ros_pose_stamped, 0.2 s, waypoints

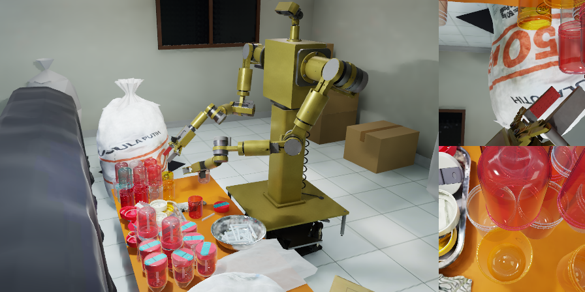R 609 -186 242, 71 0 -71, 0 -100 0, 83. L 504 -34 221, 10 -87 -49, 99 11 0, 83. Camera 989 1675 997, -32 -88 -34, -94 34 0
right_pose: {position: {x: 0.6085, y: -0.1863, z: 0.2419}, orientation: {x: -0.924, y: -0.001, z: -0.383, w: 0.001}}
right_gripper: {position: 0.0830}
left_pose: {position: {x: 0.5041, y: -0.0340, z: 0.2213}, orientation: {x: 0.574, y: 0.643, z: -0.337, w: 0.379}}
left_gripper: {position: 0.0830}

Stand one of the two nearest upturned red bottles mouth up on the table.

right_pose: {position: {x: 0.6111, y: -0.1851, z: 0.2379}, orientation: {x: -0.924, y: -0.001, z: -0.383, w: 0.001}}
left_pose: {position: {x: 0.5043, y: -0.0338, z: 0.2213}, orientation: {x: 0.579, y: 0.638, z: -0.336, w: 0.380}}
